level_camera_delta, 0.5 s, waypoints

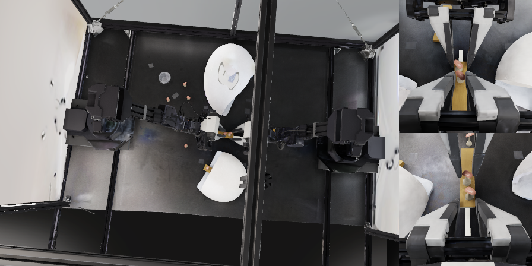R 116 1450 205, -80 60 9, 10 -1 100, 23. L 77 1417 209, 77 63 -9, -11 -1 -99, 13. Camera 1488, -1 99 15, 100 1 0

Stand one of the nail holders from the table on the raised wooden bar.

R500500500500500500477 L500507499500500501513
